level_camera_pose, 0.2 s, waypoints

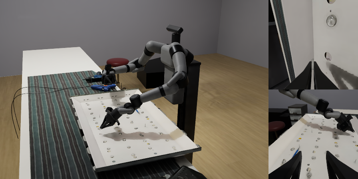R -145 618 1828, 52 7 -85, -86 0 -52, 39. L -186 747 1414, -74 64 -21, 61 77 18, 3. Camera 812, 0 34 94, 100 0 0
R464655707552507415414500448039 L453687603426564479561577518003

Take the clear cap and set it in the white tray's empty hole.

R464654707551506414414500449040 L453687603426564480561577518000
